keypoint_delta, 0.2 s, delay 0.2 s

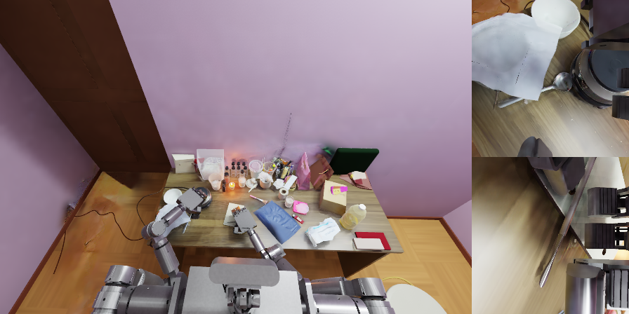R 4 1198 557, -22 94 26, -5 26 -97, 15, tips -60 -80 124, -62 -100 124, -38 -116 123, -6 -90 64. L -237 1034 555, -18 97 -14, 9 16 98, 78, tips -59 70 138, -74 156 130, -54 184 130, -11 105 32. Camera 1208, 0 74 68, 100 1 0

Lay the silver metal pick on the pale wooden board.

R501505500499502494500499505t499497496i502505495m503507494r500500500 L500500500500501504499499496t500500500i500499500m500499500r500500500
